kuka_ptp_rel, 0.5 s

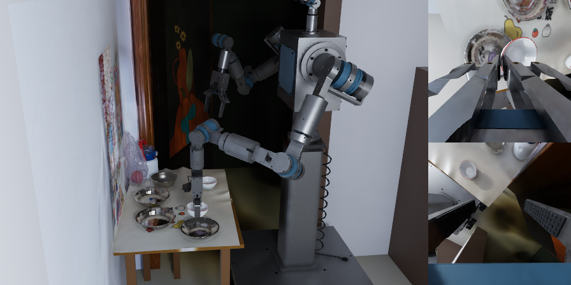R joints 135 -50 -94 -117 61 137 -6, 343 -398 289, 21 4 -98, 61 -79 10, 93. L joints -117 -73 137 -89 -43 85 -40, 465 218 86, -2 -29 -96, -8 -95 29, 5. Camera 569 1776 941, -10 -93 -34, -99 11 0

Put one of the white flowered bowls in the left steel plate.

R: GRIP(93.2)
L: PTP_REL {A1 3.18, A2 1.25, A3 -1.82, A4 4.93, A5 1.23, A6 -4.57, A7 6.49}
L: GRIP(0.0)
